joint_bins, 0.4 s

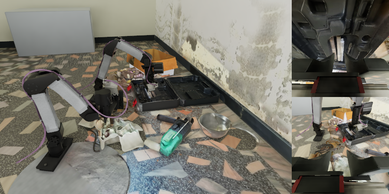R joints 21 85 29 56 -69 0, 242 -47 196, 1 100 0, 100 -1 0, 56. L joints -3 113 86 -57 0 68, 384 323 76, 11 0 -99, -94 -33 -11, 36. Camera 523 -958 729, -12 87 -48, 99 13 0

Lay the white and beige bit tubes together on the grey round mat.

128 128 128 128 128 128 167 128 141 130 129 127 129 105
